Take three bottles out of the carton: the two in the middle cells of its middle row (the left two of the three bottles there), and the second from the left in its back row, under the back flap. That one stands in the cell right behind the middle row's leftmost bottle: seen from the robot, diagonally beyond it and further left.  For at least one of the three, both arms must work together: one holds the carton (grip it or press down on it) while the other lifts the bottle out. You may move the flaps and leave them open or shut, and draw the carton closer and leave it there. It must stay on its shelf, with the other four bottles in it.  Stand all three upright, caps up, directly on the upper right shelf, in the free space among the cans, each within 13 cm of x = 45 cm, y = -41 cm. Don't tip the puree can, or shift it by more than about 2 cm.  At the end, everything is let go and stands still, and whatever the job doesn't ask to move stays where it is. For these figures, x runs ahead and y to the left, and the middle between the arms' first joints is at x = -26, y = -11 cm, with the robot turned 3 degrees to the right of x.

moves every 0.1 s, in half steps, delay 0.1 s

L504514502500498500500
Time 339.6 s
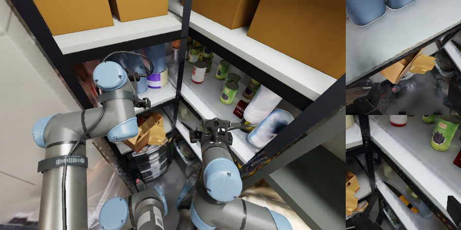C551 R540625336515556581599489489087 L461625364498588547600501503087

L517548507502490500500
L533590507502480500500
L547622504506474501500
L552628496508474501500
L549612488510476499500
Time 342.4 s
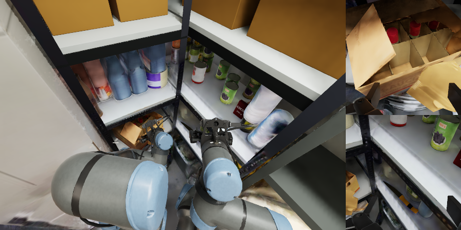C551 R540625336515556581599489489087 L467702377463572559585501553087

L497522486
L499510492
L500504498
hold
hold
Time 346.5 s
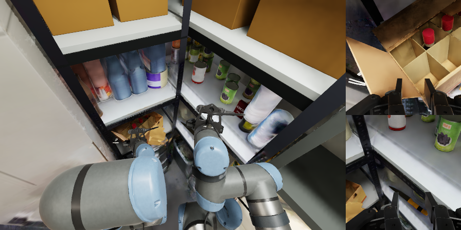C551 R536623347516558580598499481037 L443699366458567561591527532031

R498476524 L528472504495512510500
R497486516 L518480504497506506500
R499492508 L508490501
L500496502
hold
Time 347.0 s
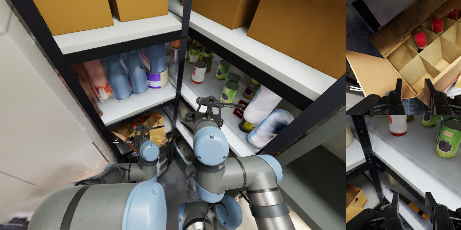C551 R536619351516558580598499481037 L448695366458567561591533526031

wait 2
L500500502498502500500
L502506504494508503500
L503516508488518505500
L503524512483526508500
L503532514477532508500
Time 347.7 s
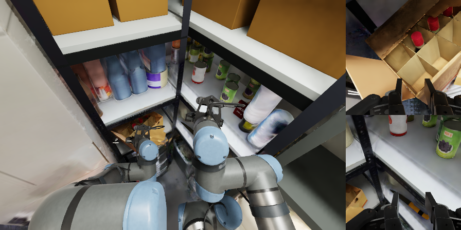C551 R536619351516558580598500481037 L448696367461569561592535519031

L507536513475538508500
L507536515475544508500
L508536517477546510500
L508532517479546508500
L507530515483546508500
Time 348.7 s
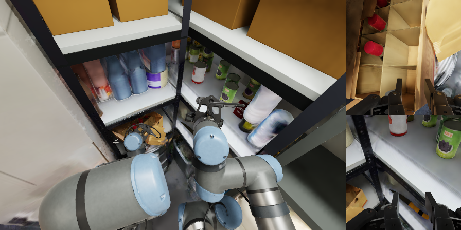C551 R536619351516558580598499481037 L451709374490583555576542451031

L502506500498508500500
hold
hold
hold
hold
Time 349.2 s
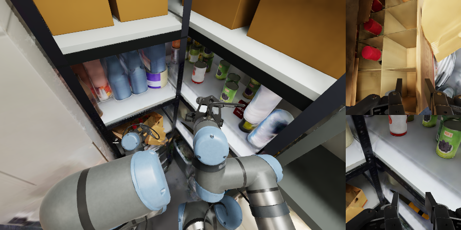C551 R536619351516558580598499481037 L451709374492583555573542447031

R497504506
R490510523498496502500
R478522548498494502500
R464536573498490500500
R452554592498486498500
R441570605496484500500
R431586610496482500500
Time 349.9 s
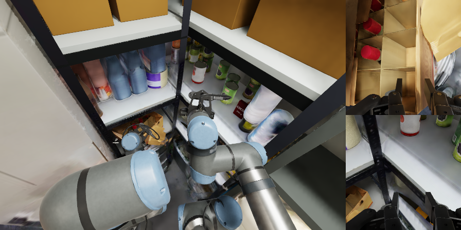C551 R529626365510559580599500488037 L451709374492583555573542447031

R423602609496480500500
R418618601496478498500
R416630592496478500500
R414638578496480500500
R419638561496480500500
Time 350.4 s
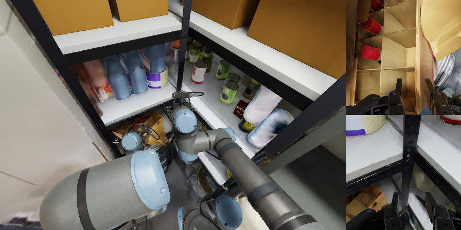C551 R511651389498562579600500503037 L451709374492583555573542447031

R424636545496482500500
R430630530496482500500
R439616515498484500500
R450598506498486498500
R464572501498490500500
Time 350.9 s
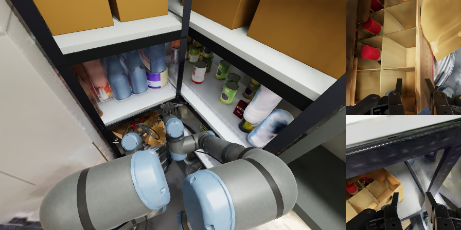C551 R495679397487564576599500517037 L451709374492583555573542447031

R478544498
R490520497
R498506496
hold
hold
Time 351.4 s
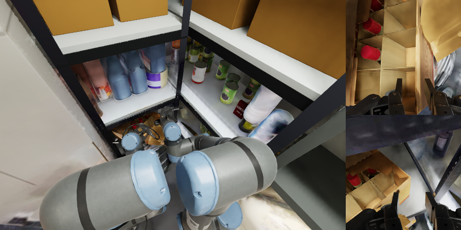C551 R492687397484564575598500520037 L451709374492583555573542447031

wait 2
R490508501502494500500 L500508500498500498500
R480516502502488500500 L498516502498500496500
R480518500502488502500 L498518502
R480518500502488502500 L496518504497500494500
R480520500502486502500 L496522504497502492500
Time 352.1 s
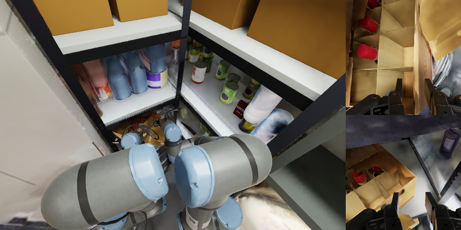C551 R489689397479563575597501526037 L451712374494584554574540446031

R480520502502488500500 L494520505497502492500
R482518500502488502500 L495518506499502494500
R480518500502486502500 L496522502497500494500
R482516500502488502500 L496520502497500494500
R482518500502488502500 L496518502497500494500
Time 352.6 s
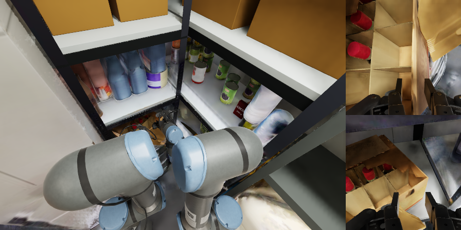C551 R484693397471561573593501536037 L451717375500585552576534445031

R480520500502488502500 L496518504497502494500
R482518500502488502500 L496516504
R482516500502488502500 L496506504
R480516500502486502500 L498498502
R484516499502488500500
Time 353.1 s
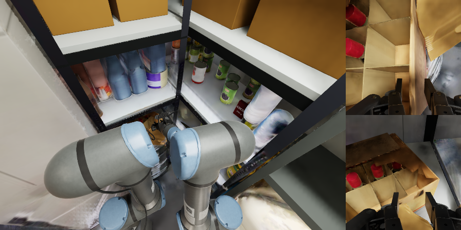C551 R480697397463560571589502545037 L450720375503586551576531443031

R484516499502490500500 L498496502502500500468
R480516502504488502500 L498496502500500500468
R474522500502484504500 L498496502500500500470
R476520500502484502500 L500496500500500500485
R476520498502484502500 L498494502502500500490
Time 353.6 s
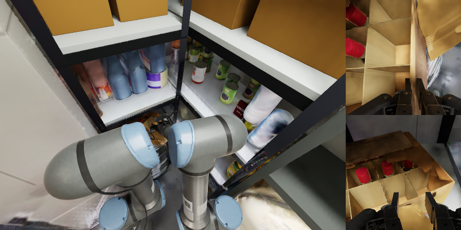C551 R475701397455558568584502554037 L450720375503586550577530443009

R476518498504484502500 L500494502502500500490
R478520498504484502500 L505496492500500498490
R478518498504484502500 L513496483498498496490
R486512499502490502500 L511496483
R488510499502492502500 L513496483498498496490
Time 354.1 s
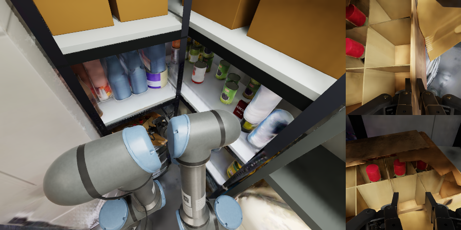C551 R470705397446555564577501564037 L451720373504587550577529444009

R488510499502492502500 L514498479498500496490
R488510499502490502500 L514498481
R486510497500490502500 L512498481498500496491
R486510497502490500500 L514498479496498496492
R488512497502492500500 L512498481496498496492
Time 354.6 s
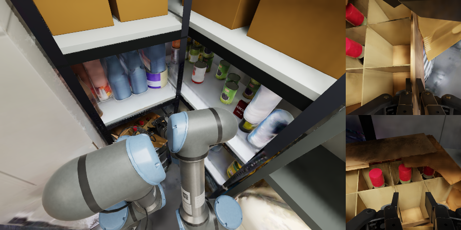C551 R467707396441554560572501569037 L454720369506588547579525443008

R488510497502492500500 L514498481498498496492
R486510497500490502500 L514498479498500496492
R488508499500490502500 L514498481498500496492
R490508499502492502500 L513498483496500496492
R492508497502494500500 L513498483498498496493
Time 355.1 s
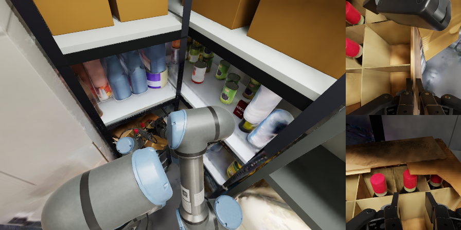C551 R465709395436552557567501574037 L457719364508589545580521443007

R490508497502492500500 L514498479497498494493
R490508495500492500500 L512498481498498496493
R490506497500494502500 L511498483498500496493
R494506497500494502500 L511498485498500496493
R494504499 L511498487
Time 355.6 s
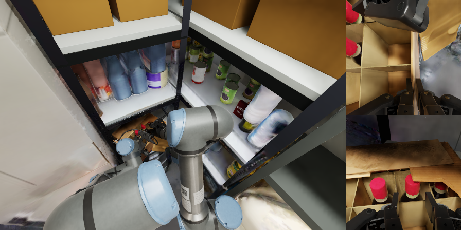C551 R462710394433552554563501578037 L460719360511590542581517444006

R496504500 L507498491
R496504500500498500500 L505500492498498498493
R496504498 L507500491
R496504496502496500500 L507498491
R496504498 L507498491
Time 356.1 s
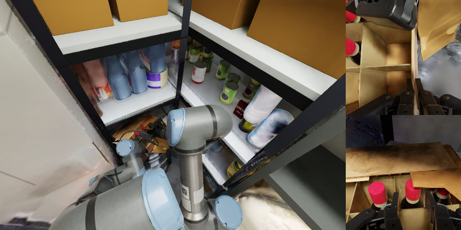C551 R462711394432551552561501579037 L461719358512590541582514444006

R496502498 L505498492500500498494
R496502500500498500500 L505500492
L505498494
R498502498 L504500496500500498494
R500502498500498500500 L504498498
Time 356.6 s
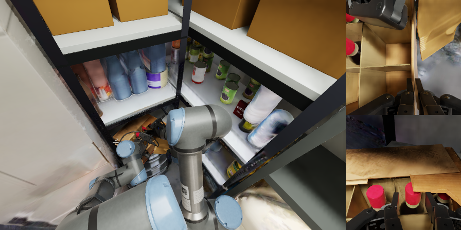C551 R461711394431551552560500580037 L462719356513591540582513444005

R498502498 L504500498
L504498496
L504498496498500500494
R498502498 L504498496
R498502498500498500500 L504498498
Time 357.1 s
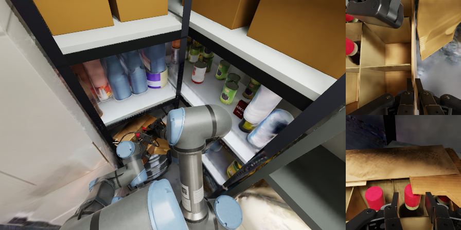C551 R461711394431550551559500581037 L463719355513591539582512444005

L504498498
L504498496500500498494
R500500500500498502500 L504500496
L504500496
R498500498 L504500496
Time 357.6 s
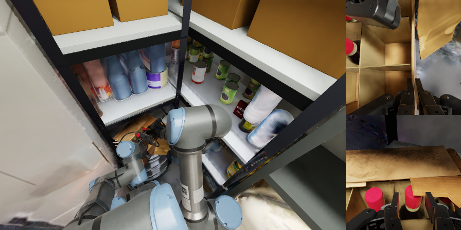C551 R460712393430550550558500581037 L464719354514591539582511444005

L504498496
hold
hold
hold
hold
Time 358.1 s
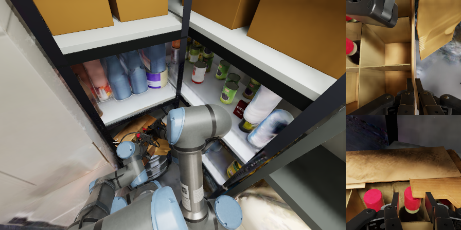C551 R460712393429550550558500581037 L464719353514591539582511444005

R492506505
R487512511
R483516517500502500500
R483516517
R485514515
R485512511
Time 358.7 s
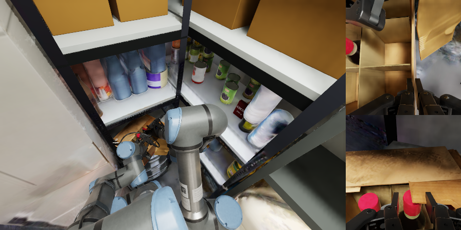C551 R457714396430550551558500581037 L464719353514591539582511444005

R487510509
R487510509
R493506507500502500463
R496502502500502500463
R500500500500502500463
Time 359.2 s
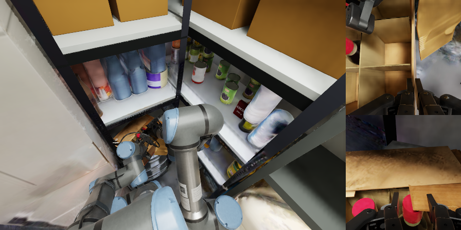C551 R455716398430550551559500581033 L464719353514591539582511444005

R500500500500500498471
R500500500500500498471
R500500500500500500471
R504484498502502504490
R506468497503504506490
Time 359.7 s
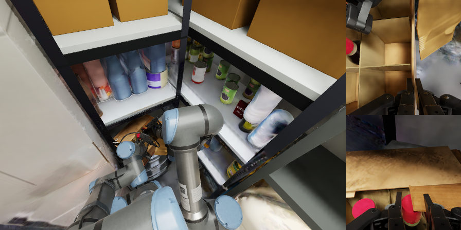C551 R455716398430550551559500581029 L464719353514591539582511444005

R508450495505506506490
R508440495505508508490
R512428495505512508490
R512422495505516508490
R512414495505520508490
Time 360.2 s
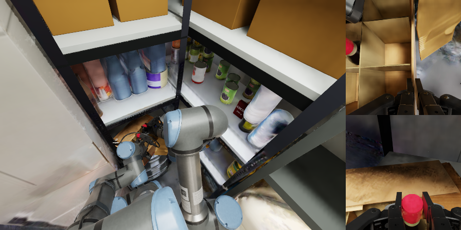C551 R457704397431545557564501577028 L464719353514591539582511444005

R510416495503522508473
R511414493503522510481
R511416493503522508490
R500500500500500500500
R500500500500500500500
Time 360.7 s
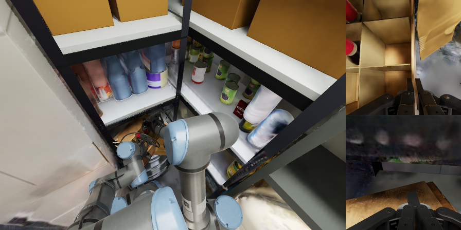C551 R459687396438539568575504566000 L464719353514591539582511444005

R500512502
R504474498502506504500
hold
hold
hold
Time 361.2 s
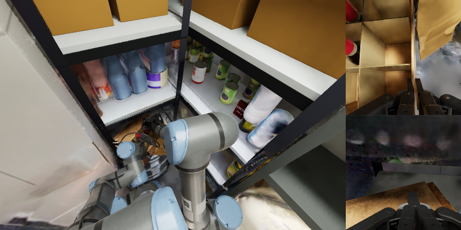C551 R459687396438539568575504566000 L464719353514591539582511444005

hold
R500502500500500500537
R502504500500500500537
R502504500500500500537
R500502500500500500524
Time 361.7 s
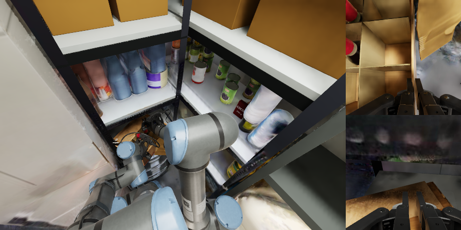C551 R459688396438539568575504566019 L464719353514591539582511444005

R500500500500500500511
hold
hold
R502532500497492494500
R507596493492476483500
R513650485490460477500
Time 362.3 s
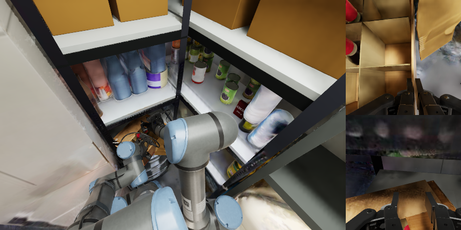C551 R459691396437541566573503568037 L464719353514591539582511444005

R514638481490462483500
R509572489495480492500
R504520498
hold
hold
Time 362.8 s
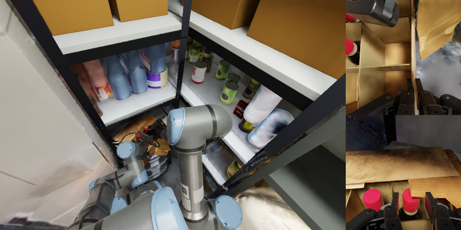C551 R461711393430550551559500581037 L464719353514591539582511444005

hold
R494504503
R490508505
R489512509
R495510506
R495508506
R494508505
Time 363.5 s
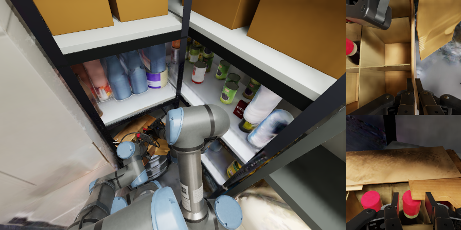C551 R460712395430550551559500581037 L464719353514591539582511444005

R493510507
R494510505
R494510505
R496506502
R496506504
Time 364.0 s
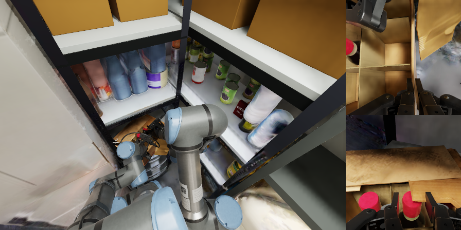C551 R458714396430550551559500581037 L464719353514591539582511444005

R496506504
R494506505
R496506502
R496504502
R496506502
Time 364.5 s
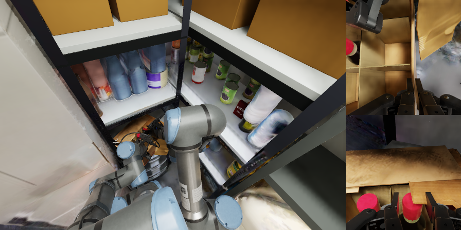C551 R457715396430550551559500581037 L464719353514591539582511444005

R496506504
R498506504
R498504504
R496504502
R496506502
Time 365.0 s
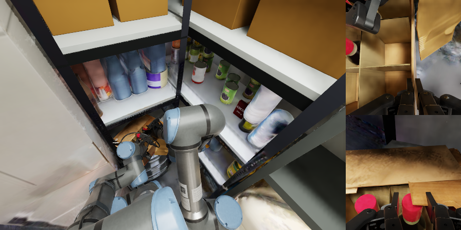C551 R456715397430550551559500581037 L464719353514591539582511444005

R496506502
R496504504
R496504502
R498504502500498500463
R500504500500498500463
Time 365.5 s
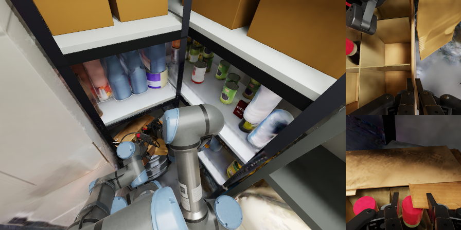C551 R456716397430550551559500581037 L464719353514591539582511444005

R500502500500500500463
R500504502500502500471
R500504502500502500471
R500504500498500500471
hold
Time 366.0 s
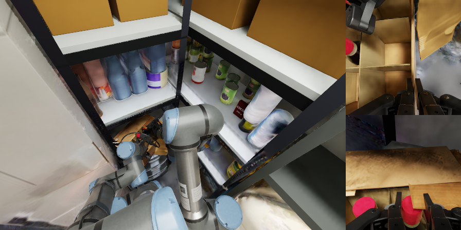C551 R455716398430549552559500581029 L464719353514591539582511444005

hold
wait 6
R504486498500502502490
R506470497502504504490
R508450497505506506490
R506442499507506507490
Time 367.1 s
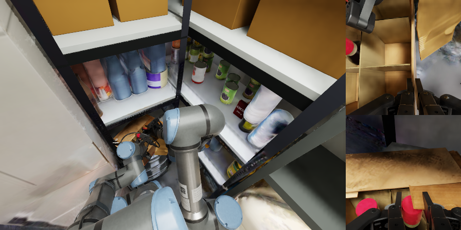C551 R456713397430549552560501580029 L464719353514591539582511444005

R508436497505510508490
R508434497503514508490
R508432497503516506490
R506432497503516506490
R506432495505516506490
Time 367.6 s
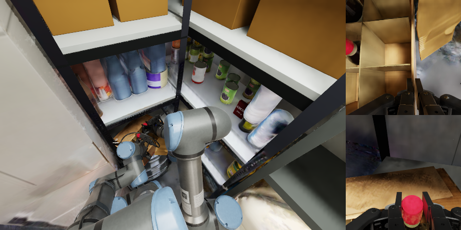C551 R458700397433544560567502574029 L464719353514591539582511444005

R508432495503518508490
R508434495503516508490
R508432495503516508490
R513440491503512506490
R519444486503510506490
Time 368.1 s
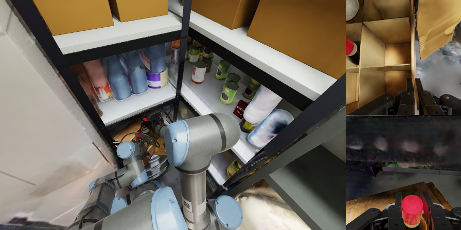C551 R459685396439539569576504565029 L464719353514591539582511444005

R525456484502504504490
R527460484
R517476488
R508488495
hold
